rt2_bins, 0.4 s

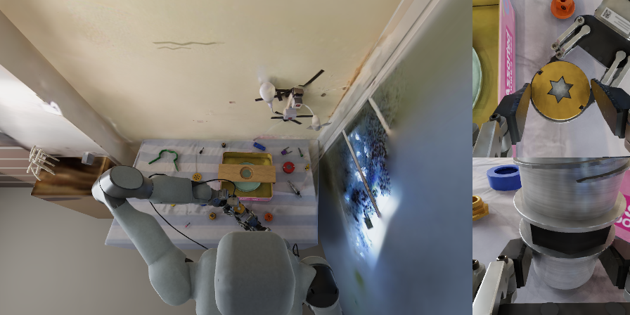R 316 32 24, 68 64 -34, 69 -73 0, 56. L 311 30 109, -2 -53 -85, -100 3 0, 55. Camera 36 25 1293, 43 1 -90, 0 -100 -1

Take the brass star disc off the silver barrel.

0 128 128 128 128 128 128 147 125 161 144 129 113 133 153
